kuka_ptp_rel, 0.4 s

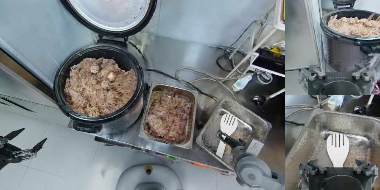R joints -163 7 78 139 102 11 60, 303 -397 67, 55 -28 -79, -48 -88 -1, 102. L joints 142 -53 -113 -122 -52 34 52, 302 458 274, 75 -32 -58, -39 -92 0, 102. Camera 180 52 876, 40 -1 -91, -4 -100 0

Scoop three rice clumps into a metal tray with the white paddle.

R: PTP_REL {A1 -1.57, A2 -0.37, A3 0.73, A4 0.15, A5 0.53, A6 0.78, A7 0.94}
